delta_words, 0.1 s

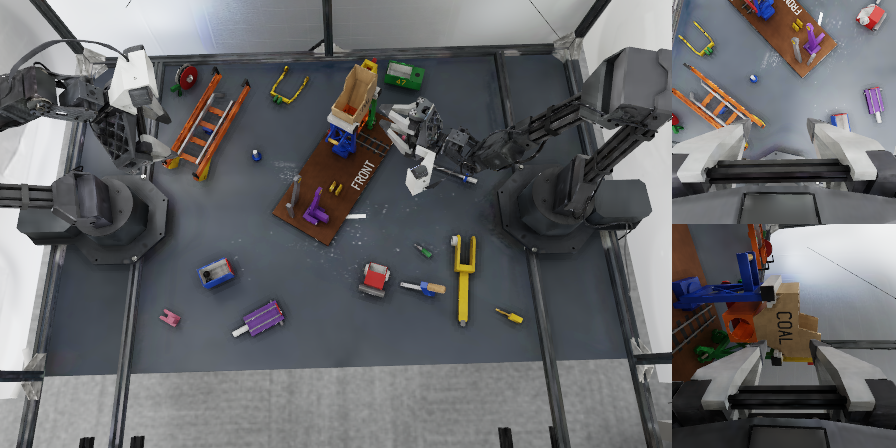R 90 809 487, -86 9 51, -6 -99 8, 46. L -293 670 363, 48 87 13, 27 0 -96, 62. Camera 968, -1 95 30, 100 1 0

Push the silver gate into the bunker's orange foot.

R right 4 down 11 away 4 tipnear 12 cw 1 tipright 2 open 16 L tipaway 0 open 1
